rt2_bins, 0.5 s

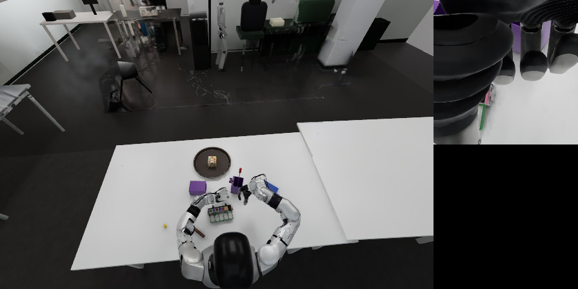R 279 -102 162, -66 16 -74, -74 -29 60, 45, tips -9 -72 133, -10 -131 132, 4 -79 86, 19 -84 84, 33 -87 74. L 372 4 35, 50 6 -87, 12 -99 0, 37, tips -13 72 136, -15 122 135, -1 79 85, 14 83 83, 28 83 77. Camera -73 42 1062, 64 -2 -77, -6 -100 -2

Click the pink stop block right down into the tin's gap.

0 128 128 128 128 128 128 121 128 128 128 128 128 128 128 128 128 128 128 128 128 128 128 136 128 114 128 128 128 132 128 128 128 128 128 128 128 128 128 128 128 128 128 128 128
